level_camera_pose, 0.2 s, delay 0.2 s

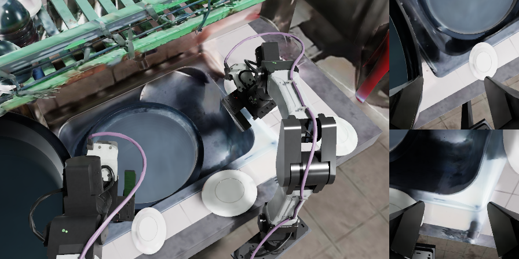R 154 913 612, -30 92 26, 73 5 68, 87. L -194 793 323, -6 73 68, 99 10 -2, 87. Camera 1017, 0 85 53, 100 0 0
R539728403470592526573505568087 L451698331494573568599510498087

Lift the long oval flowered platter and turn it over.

R545736434466589529566501575087 L474702353515547587593524471082
